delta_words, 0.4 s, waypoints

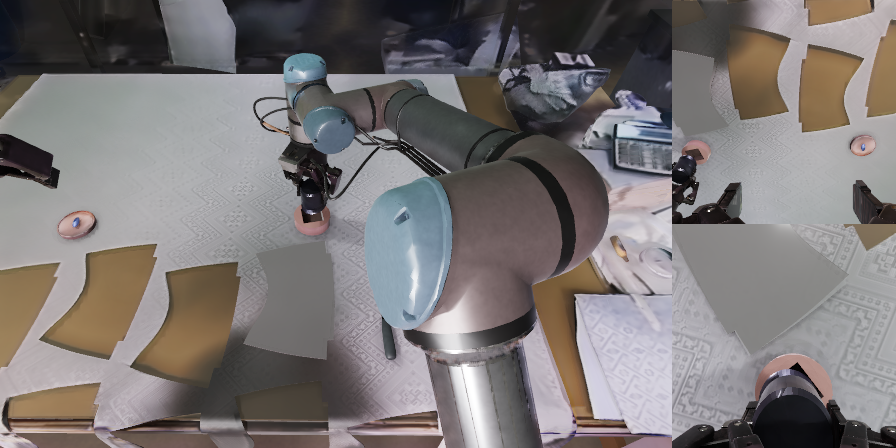R -57 661 670, 0 100 -1, -89 0 45, 57. L -391 337 369, 2 88 48, -100 0 2, 88. Camera 760, 0 75 66, 100 0 0

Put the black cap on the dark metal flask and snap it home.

R right 180 up 52 away 40 cw 5 close 40
